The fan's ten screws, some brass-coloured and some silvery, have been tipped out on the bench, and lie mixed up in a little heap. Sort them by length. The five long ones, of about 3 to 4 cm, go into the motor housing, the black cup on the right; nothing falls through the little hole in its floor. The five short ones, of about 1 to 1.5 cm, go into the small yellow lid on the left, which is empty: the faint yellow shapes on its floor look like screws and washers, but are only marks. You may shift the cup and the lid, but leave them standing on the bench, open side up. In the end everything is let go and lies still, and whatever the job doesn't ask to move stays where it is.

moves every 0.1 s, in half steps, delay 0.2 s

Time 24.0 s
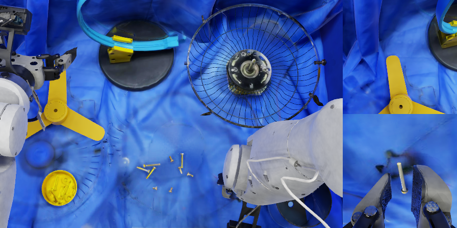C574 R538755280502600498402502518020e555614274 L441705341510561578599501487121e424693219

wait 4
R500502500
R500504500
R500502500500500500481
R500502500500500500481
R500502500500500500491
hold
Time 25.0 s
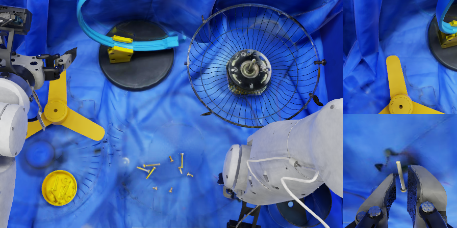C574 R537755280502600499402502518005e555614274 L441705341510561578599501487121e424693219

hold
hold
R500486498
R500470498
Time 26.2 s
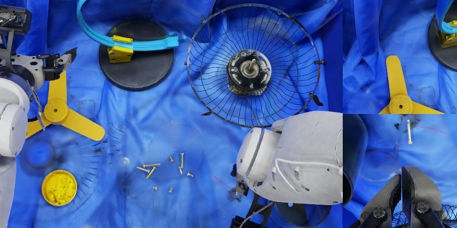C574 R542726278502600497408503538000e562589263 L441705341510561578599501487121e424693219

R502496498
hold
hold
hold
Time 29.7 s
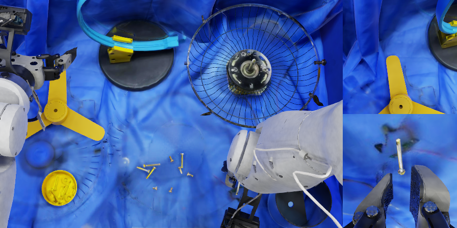C574 R540753285502600499405502531016e558613274 L441705341510561578599501487121e424693219

R500510500
R500506500
R502506500
R500506498
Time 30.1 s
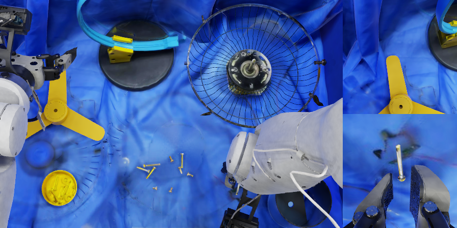C574 R540755285502600499405502531016e557615274 L441705341510561578599501487121e424693219

hold
hold
hold
R500502498500500500484
R500502498500500500484
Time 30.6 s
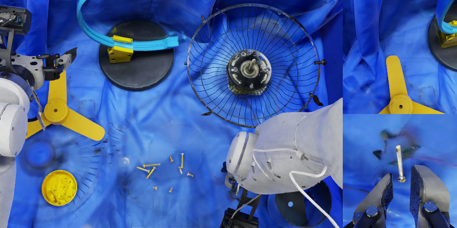C574 R540755285502600499405502531016e557615274 L441705341510561578599501487121e424693219

R500486498500500500493
R500468498
R500440502
R500420504
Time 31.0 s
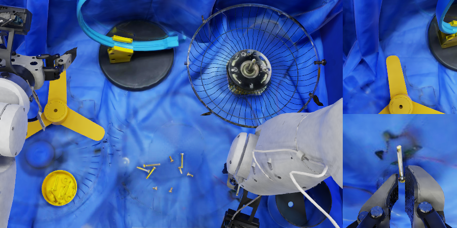C574 R540754284502600499405502531006e558613274 L441705341510561578599501487121e424693219

R504398502500516500496
R510384499500530500496
R523380493502536502496
R532384486504536502496
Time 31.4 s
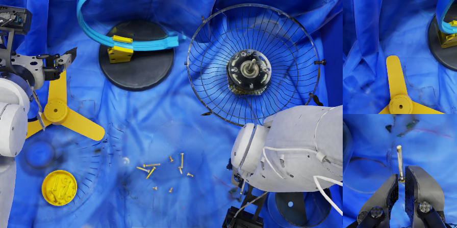C574 R541737283503600497408503538006e561600269 L441705341510561578599501487121e424693219

R523430493502520500496
R508474501
hold
hold
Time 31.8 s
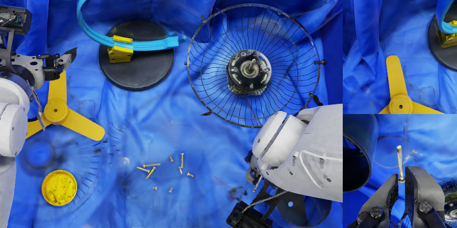C574 R545720281501600498416502555006e568584259 L441705341510561578599501487121e424693219

hold
R511502489498508500496e496496498
R540512467494524501496e487492494
R573518449494542501496e475488491
R597514448498554498496e469486488
R598504460503552494496e469486488
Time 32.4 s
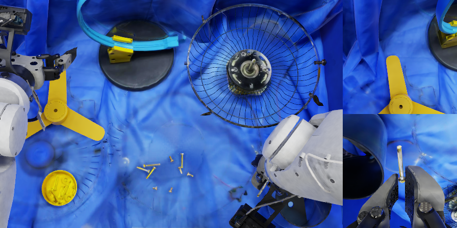C574 R550722277499600496424502565006e566583258 L441705341510561578599501487121e424693219

R573498477505536495496e477490491
R533496492502516496496e491496495
R508498499
hold
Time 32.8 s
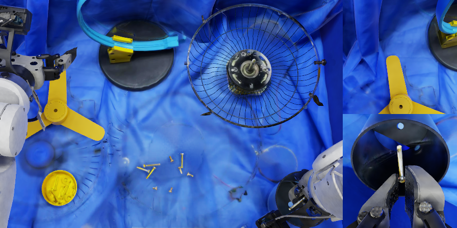C574 R565723270500600497447502584006e562582257 L441705341510561578599501487121e424693219

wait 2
R500522502
R500544502
R499566496
R499574496
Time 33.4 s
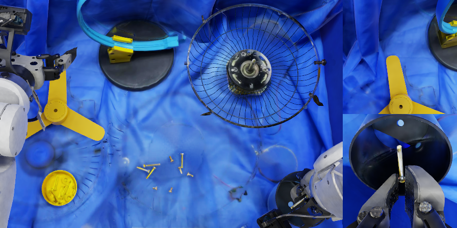C574 R566725271500600498447502585006e561584258 L441705341510561578599501487121e424693219

R501558494
R501548494
R500548498
R500546496
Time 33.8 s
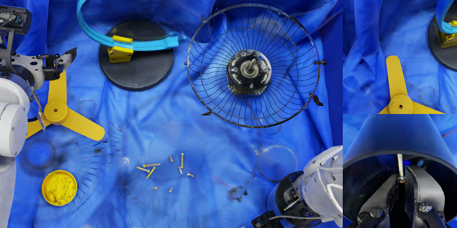C574 R565737271500600498447502585006e562594266 L441705341510561578599501487121e424693219

R501540494
R500534496
R502528496
R502518498
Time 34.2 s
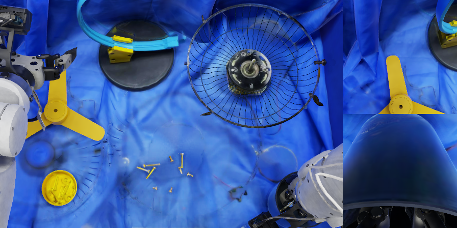C574 R565745271500600498447502585006e562602270 L441705341510561578599501487121e424693219

R502512498
R500508498500500500514
R500504498500500500506
hold
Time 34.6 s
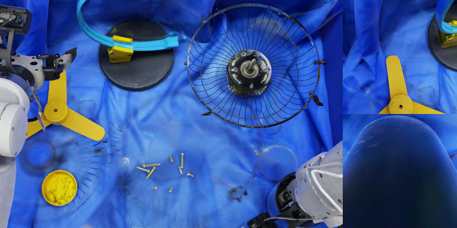C574 R565748271500600498447502585007e562605272 L441705341510561578599501487121e424693219

hold
hold
hold
hold
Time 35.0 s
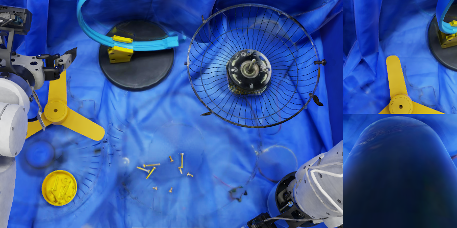C574 R565748271500600497447502585011e562605271 L441705341510561578599501487121e424693219

R500494498
R500484500
R500468500
R500458502
R498434504500498500506
R495412505502498500506
R484402512504484500500
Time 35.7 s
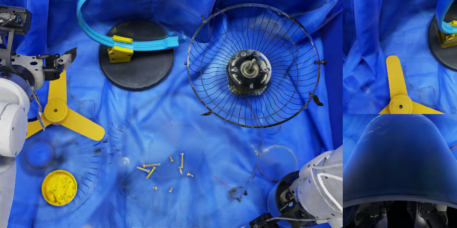C574 R566742270500600497447503585012e561599268 L441705341510561578599501487121e424693219

R474402517502472500500
R469404520502468500500
R467404524504468500500
R480442516502482498500
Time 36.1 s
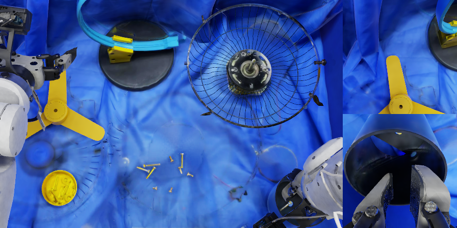C574 R562724272500600497437503577017e559583258 L441705341510561578599501487121e424693219

R493478509
Re508498499
Re508498499
hold
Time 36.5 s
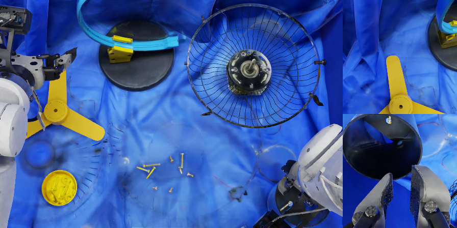C574 R559714274501600498429503570017e556575249 L441705341510561578599501487121e424693219

R493504505500496500500e501504504
R480516516498486500500e500518520
R458536529494474497500e495538542
R433556540490464497500e493562560
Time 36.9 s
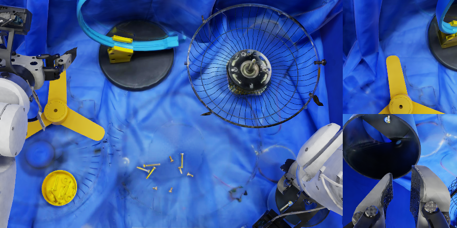C574 R558715275502600498427503568017e557577251 L441705341510561578599501487121e424693219

R407572547492458499500e489582571
R385582550494456501500e489598571
R371584548498458504500e488610567
R363582547501466506500e489616559
